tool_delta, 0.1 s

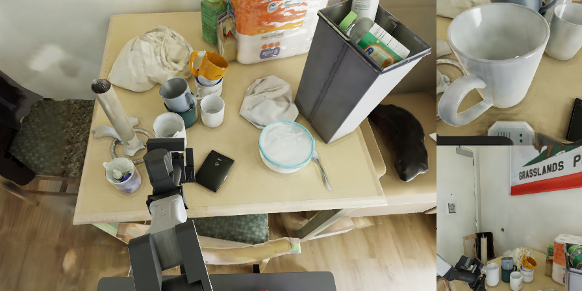R -128 771 343, -2 58 81, 100 0 3, 71. Camera 788, 0 88 48, 100 0 0

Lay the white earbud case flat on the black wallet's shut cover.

R497500500501499499501
